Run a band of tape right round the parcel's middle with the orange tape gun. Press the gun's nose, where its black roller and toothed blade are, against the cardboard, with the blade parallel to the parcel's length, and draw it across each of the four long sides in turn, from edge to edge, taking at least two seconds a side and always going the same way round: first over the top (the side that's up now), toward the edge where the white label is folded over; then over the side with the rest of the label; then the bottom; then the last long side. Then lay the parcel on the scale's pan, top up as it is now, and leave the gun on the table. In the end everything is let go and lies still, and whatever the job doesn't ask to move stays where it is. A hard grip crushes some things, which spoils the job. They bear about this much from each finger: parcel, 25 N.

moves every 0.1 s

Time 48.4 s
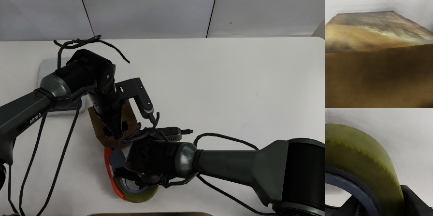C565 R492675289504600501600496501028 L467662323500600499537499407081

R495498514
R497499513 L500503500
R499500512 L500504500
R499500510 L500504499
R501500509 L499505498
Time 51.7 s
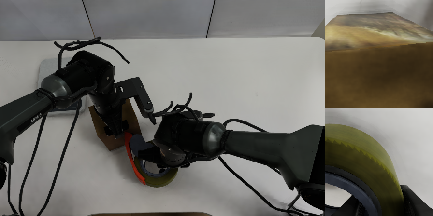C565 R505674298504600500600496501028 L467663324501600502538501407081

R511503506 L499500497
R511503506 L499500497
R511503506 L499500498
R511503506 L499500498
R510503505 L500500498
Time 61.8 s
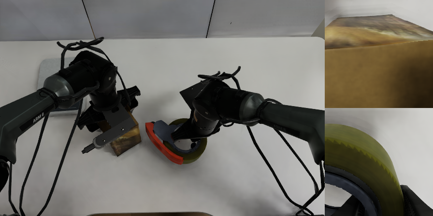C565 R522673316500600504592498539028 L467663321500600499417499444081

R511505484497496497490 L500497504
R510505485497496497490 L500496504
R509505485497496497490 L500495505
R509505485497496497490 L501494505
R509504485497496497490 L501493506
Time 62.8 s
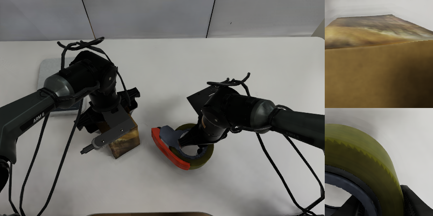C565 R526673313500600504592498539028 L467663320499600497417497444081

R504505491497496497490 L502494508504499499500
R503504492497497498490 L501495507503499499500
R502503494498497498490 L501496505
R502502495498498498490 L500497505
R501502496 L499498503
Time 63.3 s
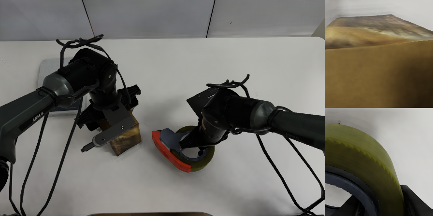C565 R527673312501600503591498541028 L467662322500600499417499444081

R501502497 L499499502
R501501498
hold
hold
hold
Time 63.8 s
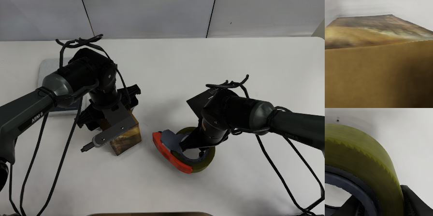C565 R527674311502600502591497541028 L467662322500600499417499444081

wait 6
L500493500503499498500
R500500501 L499486501506499496500
R500499502 L498481505511497494500
R500499503 L496480508513496493500
R500498503501501501490 L495481514516493491500
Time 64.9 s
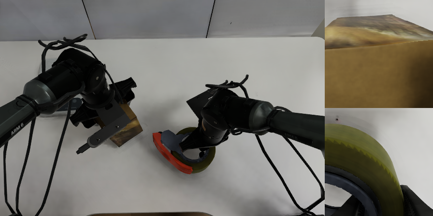C565 R527674311502600502591497541028 L467656324505599510419510443081

R499498504 L493482519517491490500
R499497505 L491485524518489490500
R499497505 L490487527518488490500
R499497506 L487490529517487490500
R499498506501502501490 L486491529517487490500
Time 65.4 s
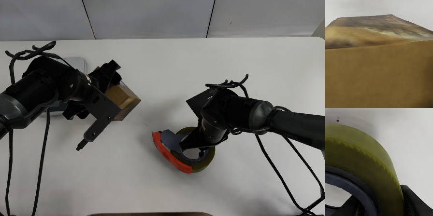C565 R527674311502600502591497541028 L462648335515591539433538437082

R499498506 L483493530518487490500
R500498506 L482494530518487490500
R500498506 L479495530518487489500
R501498506 L478495530518486489500
R501498506500503501490 L475496530519486489500
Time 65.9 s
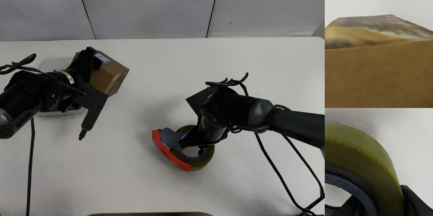C565 R527673312502600503591497541028 L453647348516576563452561438082

R501498506 L474496529519486489500
R500498506 L471497529519486489500
R500498506 L469500528518486489500
R500499506 L467505526517486489500
R500500506501502501490 L465507525516486489500
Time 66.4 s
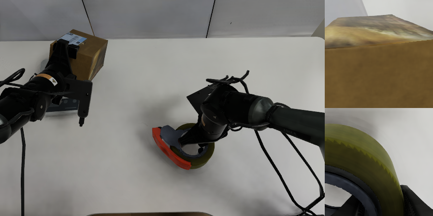C565 R527673313502600502592498539028 L439646359510556582474581448082

R500500505 L476506517511490492500
R500502505 L475508515510490492500
R500504505 L471512515511489491500
R500504505 L472513513510490491500
R500507506501503500490 L470516511509490491500
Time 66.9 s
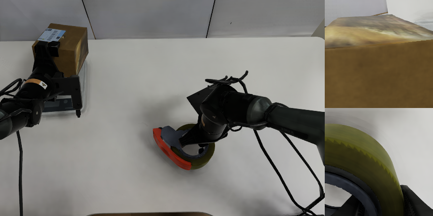C565 R527675313503600501592497539028 L427650365502543590490590458082

R500509507 L471518509508490491500
R499508507 L477516506506492493500
R499509507 L482517504505494494500
R500511507 L486517502504495495500
R501510506 L489516501503496495500
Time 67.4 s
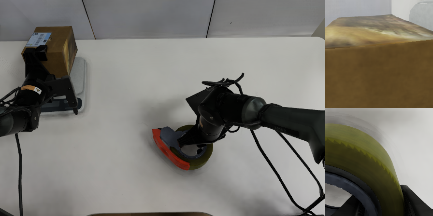C565 R527678314503600501592497538028 L418657368495537593501593463082

R501511505 L494516500502498497500
R501510504 L498514500
R501510505 L500513499
R501507504 L501509499
R502506505 L501509499
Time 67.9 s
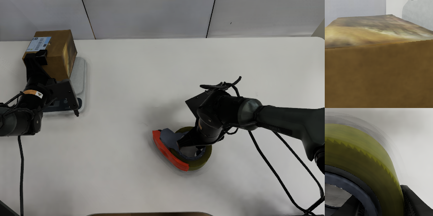C565 R527682314503600501593497538028 L417662368495536593504593464082

R502506504 L501509499
R502507504 L501510499
R502505504 L501508498
R501504504 L500507498
R501504504 L500507498
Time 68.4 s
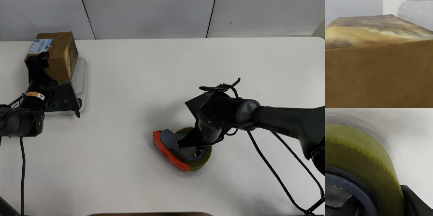C565 R527683314503600501593497538028 L417664368495536593504593464082

R501504504 L500506499
R501503504 L500504499
R502502504 L501503498
R502501504 L500502499
R502501504 L500502499
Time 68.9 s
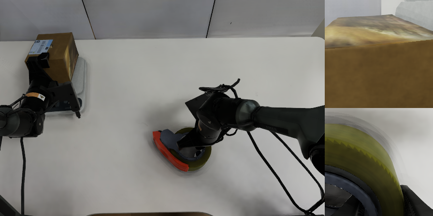C565 R527684314502600501593497537028 L417665368495536593504593465082

R501501503 L501502498
R501500502 L501502498
hold
hold
hold
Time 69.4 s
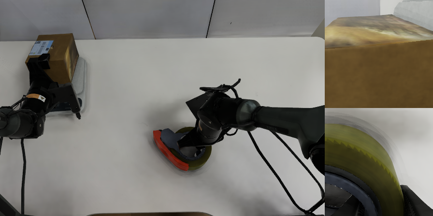C565 R527684315502600502593497537028 L417665367495535593503594465082

hold
R500500501500500500531 L499500500500499500519
R500500501500500500531 L499500500500499500519
R500500500499500499525 L499500500500499500511
R501500498499500499506
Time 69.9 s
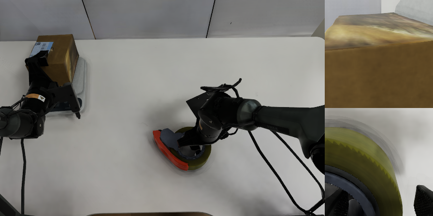C565 R527684316501600503593498536057 L417665368494535594504594465100

hold
hold
hold
R500490499501500501500 L501506498497501500500
R499480499502500502500 L501510496495501500500
R500474498503500502500 L501515493493500499500
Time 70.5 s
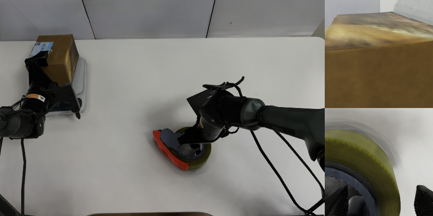C565 R526680316499600505593499536057 L417666367494536593504593464100

R501474497502500502500 L501518491490500499500
R501477497502500502500 L502518488489501499500
R501480496502500502500 L502516485488501499500
R500481496503500503500 L502509482491500499500
R500482495503500503500 L501504480494500499500
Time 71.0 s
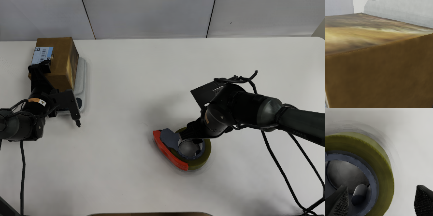C565 R526670317495599510594501535057 L417672362494548588504588453100

R500482494503499503540 L501501477496500499500
R501482494504499504540 L501500476
R501482494504499504528 L501496474
R501483495505499504509 L500493475
R500486496504499504500 L500490479
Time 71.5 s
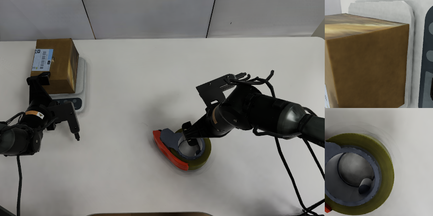C565 R526662316489598516593505536099 L418671351495551586505586449100

R500491497503499503500 L500491486
R499485497505499505500 L500488483
R497476498508499508500 L500483478
R497481498507499507500 L500487482
R497490499505499504500 L500495490
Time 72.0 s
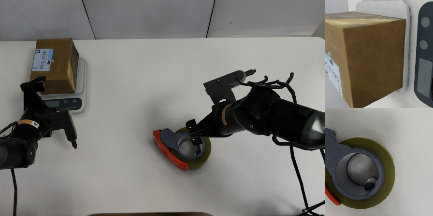C565 R526655316482596523593509536099 L419666345495548587505588452100

R498499499 L499501495
R498501499 L499502497
R498501499 L499502497
R498501499 L499502497
L500502498
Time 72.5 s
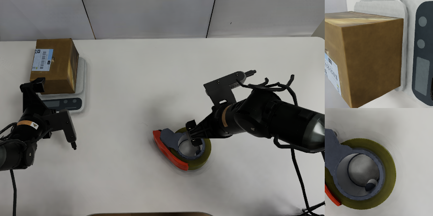C565 R526655315481595525593509537099 L419666344495549587505587451100

hold
hold
hold
hold
hold
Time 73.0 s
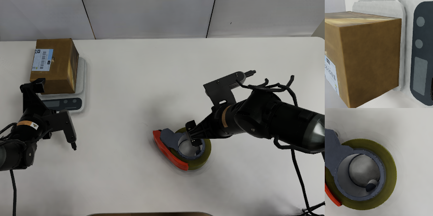C565 R526655315481595525592509537099 L419666344495550587505587450100

hold
hold
hold
hold
hold
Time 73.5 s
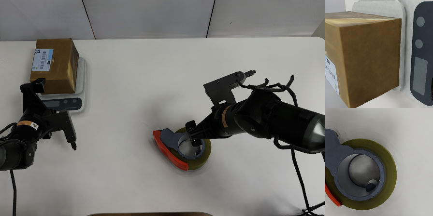C565 R526655315481595525592509537099 L419666344495550587505587450100

hold
hold
hold
hold
hold
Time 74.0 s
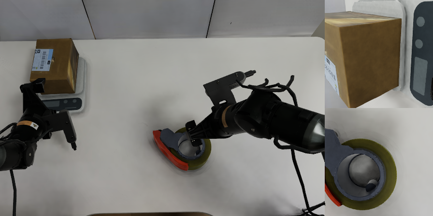C565 R526655315481595525592509537099 L419666344495550587505587450100

done
